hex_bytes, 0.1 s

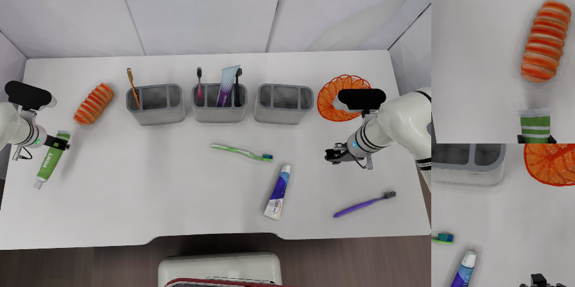R 314 765 196, -1 100 1, 100 1 2, 0. L -430 807 253, -11 98 17, 96 15 -24, 30. Camera 877, 1 95 30, 100 -1 0

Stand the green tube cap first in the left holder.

800800800800800800FFF800800800800800800FFF
